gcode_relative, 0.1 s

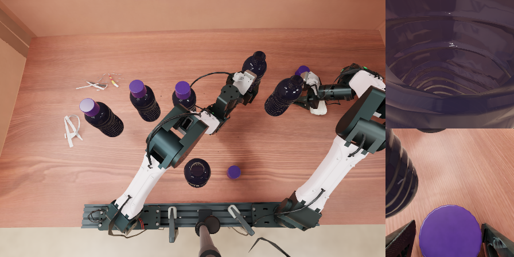R 441 -364 20, 29 70 -65, 92 -40 -2, 62. L 484 -181 74, 75 -64 -14, -65 -76 1, 75. Camera 58 28 787, 31 1 -95, -2 -100 -2

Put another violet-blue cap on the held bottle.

T1 G91 G1 X0.3 Y0.9 Z0.9 A0.5 B-0.1 C0.0 S52.8
T2 G91 G1 X0.0 Y0.0 Z0.0 A0.0 B0.0 C0.0 S69.3
